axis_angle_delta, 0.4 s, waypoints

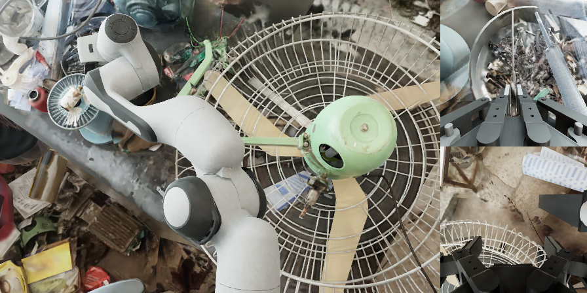R 336 -304 318, 1 -1 -100, -100 -1 -1, 85. L 733 742 66, 13 47 -88, 96 16 23, 7. Camera 260 234 1140, 21 16 -96, 5 -99 -15

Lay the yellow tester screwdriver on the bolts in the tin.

left position: -0.1 0.9 1.0; rotation: 0.06 -0.79 0.61 0.8; gripper: 0.0
